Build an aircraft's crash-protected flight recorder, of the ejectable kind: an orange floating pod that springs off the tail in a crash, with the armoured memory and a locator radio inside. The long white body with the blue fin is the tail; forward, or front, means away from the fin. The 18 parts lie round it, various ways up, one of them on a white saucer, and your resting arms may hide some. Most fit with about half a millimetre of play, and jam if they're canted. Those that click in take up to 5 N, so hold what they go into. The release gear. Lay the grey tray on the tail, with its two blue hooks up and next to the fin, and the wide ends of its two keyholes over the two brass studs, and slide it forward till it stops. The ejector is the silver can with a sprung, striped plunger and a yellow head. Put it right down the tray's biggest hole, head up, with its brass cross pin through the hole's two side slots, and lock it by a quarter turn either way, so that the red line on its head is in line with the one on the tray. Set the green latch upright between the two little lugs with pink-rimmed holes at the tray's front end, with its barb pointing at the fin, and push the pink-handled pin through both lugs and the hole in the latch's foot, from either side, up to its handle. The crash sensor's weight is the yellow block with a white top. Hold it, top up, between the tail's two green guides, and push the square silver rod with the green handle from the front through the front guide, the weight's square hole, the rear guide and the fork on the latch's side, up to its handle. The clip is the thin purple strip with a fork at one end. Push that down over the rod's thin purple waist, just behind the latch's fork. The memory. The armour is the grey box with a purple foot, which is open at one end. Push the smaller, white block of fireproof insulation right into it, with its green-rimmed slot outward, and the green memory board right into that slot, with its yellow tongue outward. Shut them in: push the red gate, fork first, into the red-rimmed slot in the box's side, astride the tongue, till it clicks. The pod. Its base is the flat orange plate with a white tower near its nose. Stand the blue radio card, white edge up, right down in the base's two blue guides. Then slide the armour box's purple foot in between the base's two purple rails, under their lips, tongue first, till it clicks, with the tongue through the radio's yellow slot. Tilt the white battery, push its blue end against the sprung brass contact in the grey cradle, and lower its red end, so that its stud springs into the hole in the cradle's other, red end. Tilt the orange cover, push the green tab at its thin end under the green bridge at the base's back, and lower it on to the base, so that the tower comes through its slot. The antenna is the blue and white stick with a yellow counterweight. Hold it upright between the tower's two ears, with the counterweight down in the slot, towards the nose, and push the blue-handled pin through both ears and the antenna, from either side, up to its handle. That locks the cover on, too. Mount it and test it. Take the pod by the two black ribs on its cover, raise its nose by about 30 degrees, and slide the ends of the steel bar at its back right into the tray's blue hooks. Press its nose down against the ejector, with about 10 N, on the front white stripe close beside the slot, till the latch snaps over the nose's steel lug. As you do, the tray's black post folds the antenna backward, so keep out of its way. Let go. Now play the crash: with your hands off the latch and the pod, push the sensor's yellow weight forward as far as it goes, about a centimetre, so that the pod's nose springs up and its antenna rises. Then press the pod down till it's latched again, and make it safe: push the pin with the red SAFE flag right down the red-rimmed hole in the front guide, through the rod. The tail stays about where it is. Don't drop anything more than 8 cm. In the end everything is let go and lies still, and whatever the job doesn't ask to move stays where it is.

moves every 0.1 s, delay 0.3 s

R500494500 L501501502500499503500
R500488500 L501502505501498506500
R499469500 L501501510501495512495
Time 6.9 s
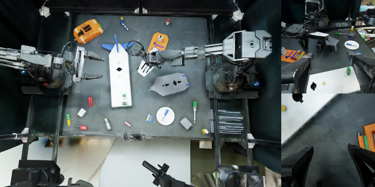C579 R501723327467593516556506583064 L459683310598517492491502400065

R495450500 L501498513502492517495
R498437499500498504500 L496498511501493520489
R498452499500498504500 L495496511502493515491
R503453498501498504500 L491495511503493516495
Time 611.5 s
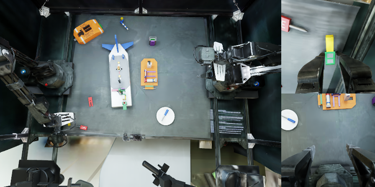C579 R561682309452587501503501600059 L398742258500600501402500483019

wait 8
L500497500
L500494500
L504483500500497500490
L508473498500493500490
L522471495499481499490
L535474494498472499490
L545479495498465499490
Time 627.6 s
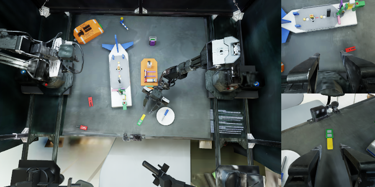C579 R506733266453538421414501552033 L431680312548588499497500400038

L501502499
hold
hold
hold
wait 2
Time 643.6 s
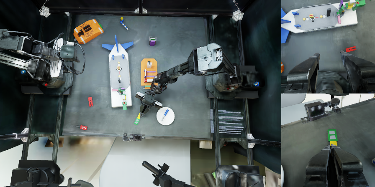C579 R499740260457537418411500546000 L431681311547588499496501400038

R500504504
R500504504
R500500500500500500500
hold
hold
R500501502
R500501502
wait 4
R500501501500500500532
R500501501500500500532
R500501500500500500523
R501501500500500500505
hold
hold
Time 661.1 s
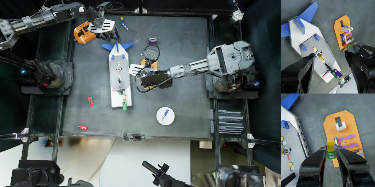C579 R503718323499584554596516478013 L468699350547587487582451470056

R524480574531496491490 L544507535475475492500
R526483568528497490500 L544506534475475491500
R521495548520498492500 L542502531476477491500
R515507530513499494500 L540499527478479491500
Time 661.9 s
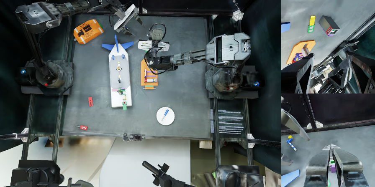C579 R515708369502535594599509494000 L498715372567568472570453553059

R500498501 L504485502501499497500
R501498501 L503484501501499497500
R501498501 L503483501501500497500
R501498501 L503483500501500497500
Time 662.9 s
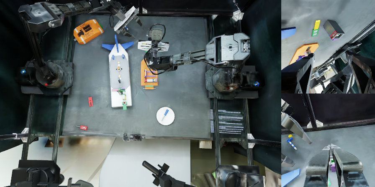C579 R515708369502535594599509495000 L498718372566569471571455554059

L503484501501500497500
L502484500501500497500
L502484500501500497500
L503484501501500497500
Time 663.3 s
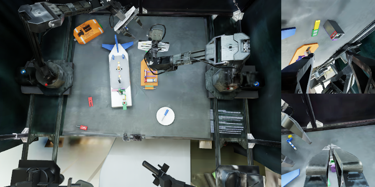C579 R515708369502535594599509495000 L498718372566570471572455553059

L503484501501500497500
L502483500501500497500
L502483501502500497500
L502483501502500497500
L502483501502500497500
R500497500 L503483501502499497505
R500494500 L503483501502499497505
R502485496498499497500 L502482501501500497500
R505479492496498495500 L501481501501500497500
R512479479489494488500 L502475503501500497500
R518482468483490482500 L502470506502500497500
R523485457478484480500 L497461506505502497500
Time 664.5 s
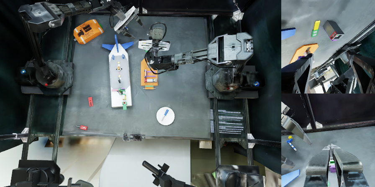C579 R516705369502536593600508495000 L498718372566570471571455554063

R525488452476480480500 L491455505509505497500
R527489451476477482500 L478454495517511499500
R529490451476475484500 L466457486523517501500
R529490452477472486500 L457462474527522502500
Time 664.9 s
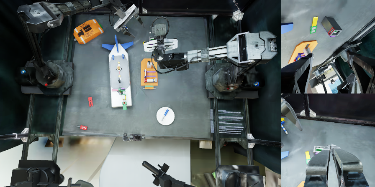C579 R523697359500554584599486509000 L498713372565570470573455551063

R529491452478470488500 L453467466528525502500
R529492452480468492500 L454470459528527502500
R529491453481467494500 L454472457528528502500
R529491453483465497500 L453474457527529502500
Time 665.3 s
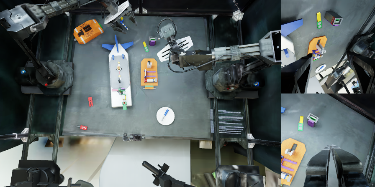C579 R535692343490576564586474544000 L486702368558578477582446522063

R529492454484464499500 L453475457527529502500
R527492454486464502500 L453477457526530502500
R527492456488464504500 L454478457525530502500
R524493460490466506500 L455481457523531502500
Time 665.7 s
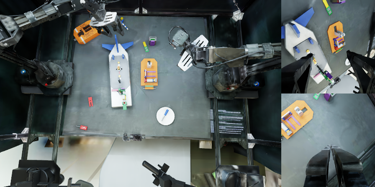C579 R547686328474589538558482579000 L470693353550586487582449475063

R521493463492468508500 L456483457523532501500
R513497474494479506500 L458485458521532501500
R505499484496488503500 L460486459520533501500
R499503491498494500500 L464489460519533500500
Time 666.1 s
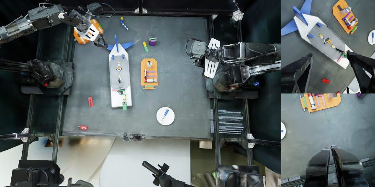C579 R558682314457589512518496598000 L454685338545589496564464433063

R496505495499497498500 L467491460518534500500
R494505496499498497500 L472493463515533499500
R494505496499498498500 L477494466513531499500
R494505496499498498500 L485498478508521500500
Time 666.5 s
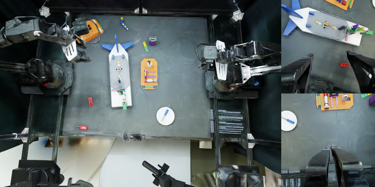C579 R562680310450587503505500600000 L440679323546589499530484406063

R494505496499498497500 L491501487505513501500
R494504496499498497500 L496503496503505501500
R494504497499498497500 L498503499
R493504497 L499504500
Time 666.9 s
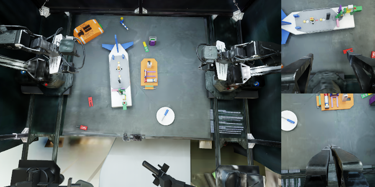C579 R562680309450587502505500600000 L433676312548588496497497400063

R493504497 L500504500
R493504497 L500504500
R493504497 L500504500
R493504497 L500504500
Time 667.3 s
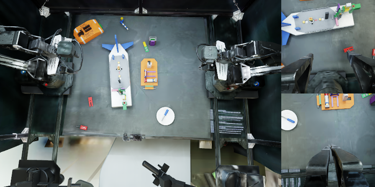C579 R562680309450587502504500600000 L432676312548588496494499400063

R493504497 L500504500
R493504497 L500504500
R494503498 L500504500
R495501498 L500504500
R495501498 L500504500
R495502498 L500504500
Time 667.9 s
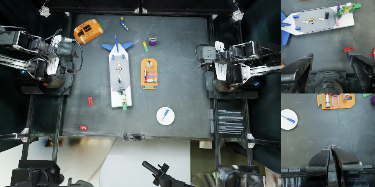C579 R562681309451587501504501600000 L432676312548588496494499400063

R495502498 L500503500
R495501498 L500504500
R495501498 L500504500
R495502498 L500504500
R495502498 L500503500
R495502498 L500504500
R495502498 L500504500
R496502498 L500503500
R496501498 L500503500
R497500499 L500503500
R496499498 L500504500
R497500498 L500503500
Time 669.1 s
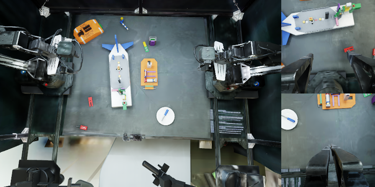C579 R561681309452588501504501600000 L432676312548588496494499400063

R492504503503497499500 L500503500
R488507508505495498500 L500503500
R478517520511488495514 L500503500
R471526530516483492506 L500503500
R467532534517478490507 L501503500
R466533533516475489500 L501502500
R466532532515474489514
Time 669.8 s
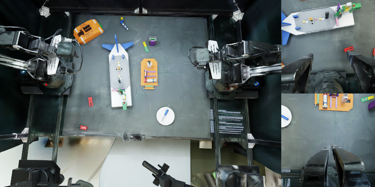C579 R557685314455589505492491599005 L432676312548588496494499400063

R465530530514473489511
R464527528512471490515
R464526527511470490510
R464525528510471490512
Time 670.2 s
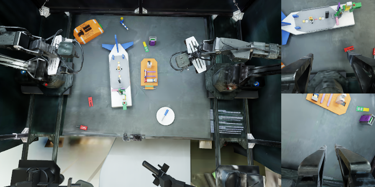C579 R546697325467594511458475587017 L432677312547588496494499400063

R464525527509471490508
R464525526508470490506
R465525527507469490500
R465525527506469490500
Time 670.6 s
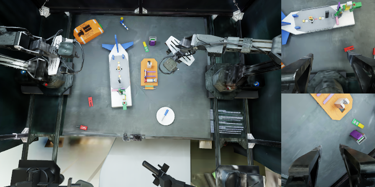C579 R535707335476596512424474560034 L432677312547588496494499400063

R465524528505469491500
R466524528504469491500
R466523528504469490500
R468522527503472491500
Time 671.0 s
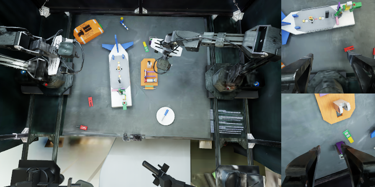C579 R525716343485598512405482527038 L432677312547588496494499400063

R470520525502473492500
R479512518501482495500
R487504512501490497500
R492498506500495499500
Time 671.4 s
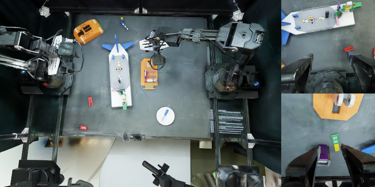C579 R513728354494599512402496482038 L432677312547588496494499400063

R495495503
R496493502
R497494501
R497494501
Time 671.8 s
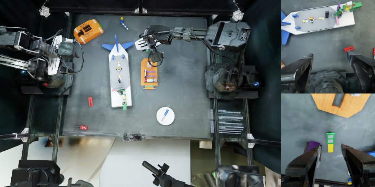C579 R509731358498599511405501469038 L432677312547588496494499400063

R497494501
R497494501
R497494501
R497494501
R498495501
R498495500
R498495500
R498495500
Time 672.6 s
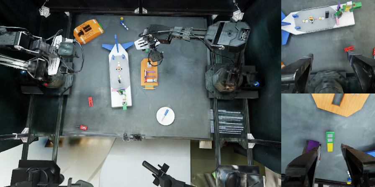C579 R509731358498599511405501469038 L432677312547588496494499400063

R499496500
R499497500
R499497500
R499497500
R499497500
R499497500
R499497500
R499497500
R499497500
R499497500
R499498500
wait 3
R500503500
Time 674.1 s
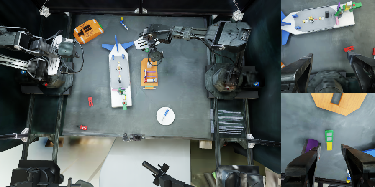C579 R508730358497599511405501469038 L432677312547588496494499400063

R500507500
R500514501
R501521500
R504526500
R506528499
R507526499499501497500
R508524499499501497500
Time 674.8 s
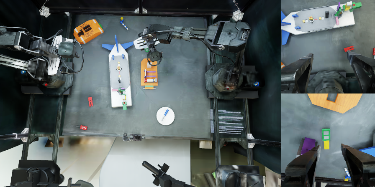C579 R507731359494599512405498468038 L432677312547588496494499400063

R508523499499501497500
R508523499499501496500
R509521499499501496500
R509519498498501497500
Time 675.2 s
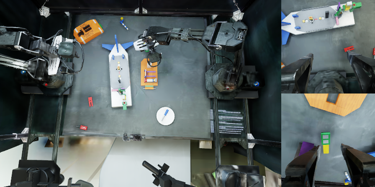C579 R506735359493599513405498468038 L432677312547588496494499400063

R508519498498501497500
R509517498499501497500
R509516499499501496500
R509514498498501496500
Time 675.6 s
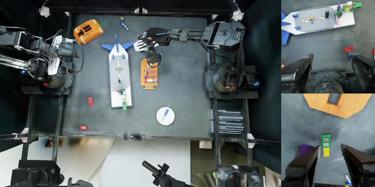C579 R506738359493599513405498468038 L432677312547588496494499400063

R508513498498501497500
R507512498499501497500
R507512499499501497500
R508512499499501497500
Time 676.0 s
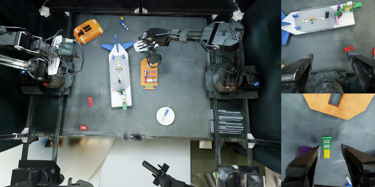C579 R506739359494599513405498467038 L432677312547588496494499400063

R507512499499501497500
R508512499499501497500
R507512499499502497500
R507512499499502497500
R507512498498501497500
R507512498498501497500
R507512498499501497500
R507512499499501497500
R507512499499501497500
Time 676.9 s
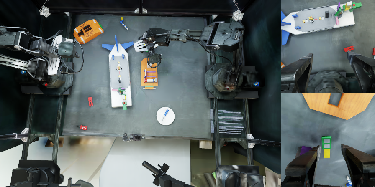C579 R506739359494599513405498468038 L432677312547588496494499400063

R507512498499501497500
R507512499499501497500
R507512498498501497500
R507512498498501497500
R507512498499501497500
R507512499499501497500
R507512499499501497500
R507512498499501497500
R507512499499501497500
R507512499499501497500
R506512498499501497500
R507512498499501497500
R507512498499501497500
R507512498498501497500
R508515498498501497500
R509517497498501496500
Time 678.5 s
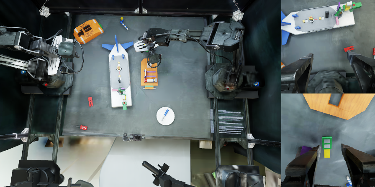C579 R507739359494599513405498468038 L432677312547588496494499400063

R511520497498502495500
R512520498498502495500
R512518498498501496500
R511516497498501496500
R509514498498501496500
R509514498498502496500
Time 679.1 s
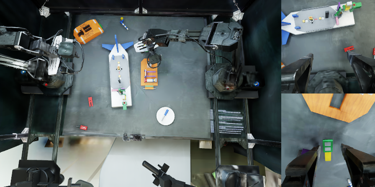C579 R507741359495599512405499468038 L432677312547588496494499400063

R508513499499502497500
R507512499499501497500
R507511499499501497500
R507511499499501497500
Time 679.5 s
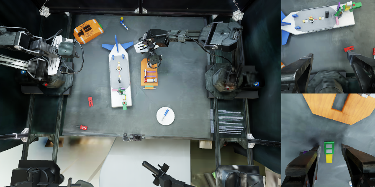C579 R508742359496599512405500468038 L432677312547588496494499400063

R508512498498501497500
R508512498498501497500
R508512499499501497500
R508512499499501497500
R508512499499501497500
R508512499499501497500
R508512499498501497500
R508512499498501497500
R508512498499501497500
R508512499499501497500
R508512498499501497500
R508512498499501497500
R508512498499501497500
R508512497499501497500
R508512498499501497500
R508512497498501497500
R508512498498501497500
R508512497499501497500
R508512498499501497500
R508512498499500497500
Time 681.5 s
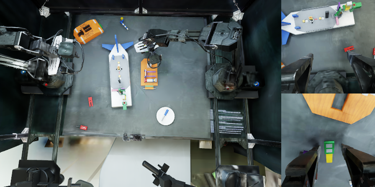C579 R508742359495599512405499469038 L432677312547588496494499400063

R508512497499501497500
R508514497498501497500
R508513498498501497500
R508512498499501497500
R509513498499501496500
R508520498499500496500
R508521497499501497500
R508519497498501497500
R509517496498501496500
R510516496498501496500
R510515497498501496500
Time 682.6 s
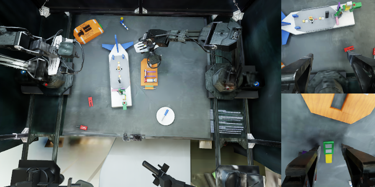C579 R507742359495599512405499469038 L432677312547588496494499400063

R510515497498501496462
R510515497498501496462
R511515497498501495476
R511515497498501495482
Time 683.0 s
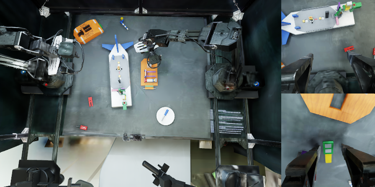C579 R507742359494599512405498469031 L432677312547588496494499400063

R510514497498501496482
R509514497498500496482
R510514497498501496490
R509515497498501496490
R510515497498501496490
R510515497498501496490
R500500500500500500490
hold
R501502500
hold
R501502500
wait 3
R501499500500500500504 L500501504498496501500
R501497500 L502502507497492501500
R499488501501499500500 L504505517492481502500
R497478502502499501500 L505507525489472503500
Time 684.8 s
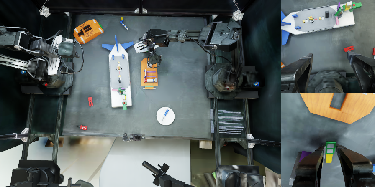C579 R507742359494599512405498469019 L432677311547588496494499400063

R487469509509494504500 L507509531485466504500
R478466515515490506500 L509509531484465504500
R466469520521486509500 L511509530482465502500
R458472522524483512500 L513508529482465501500
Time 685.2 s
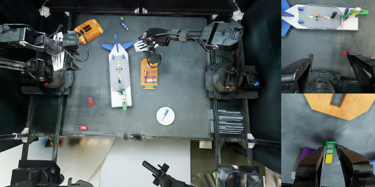C579 R507738360494599514405499468019 L434679317545589498518489402063

R453479523525480514500 L515506529481465500496
R452486525525478514500 L516506529481465499500
R457500522521477512500 L517505529481466498492
R462514518517477509500 L518505529480466498494
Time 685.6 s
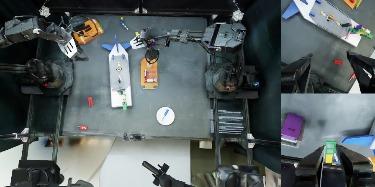C579 R498730368483593532411500454019 L437683326541591497554473420063

R475517511510484505500 L518505530479467498491
R488516508505491502500 L519505531480467497494
R495509504502496501500 L518505531479467497491
R497506501 L518505531479467497494
